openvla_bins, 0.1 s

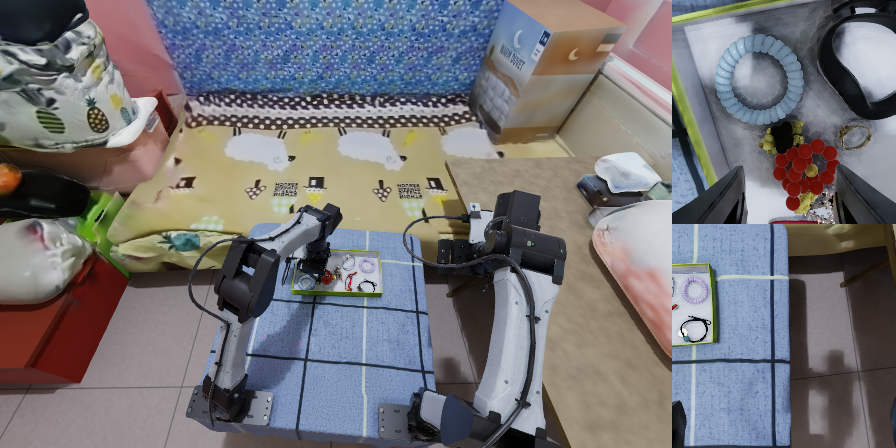R 277 79 642, 3 17 99, 100 7 -4, 98. L -59 144 917, -3 64 77, 16 -76 63, 44. Camera 869, 2 -63 -78

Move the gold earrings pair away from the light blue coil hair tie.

128 128 128 128 128 128 255 128 128 128 128 128 127 115
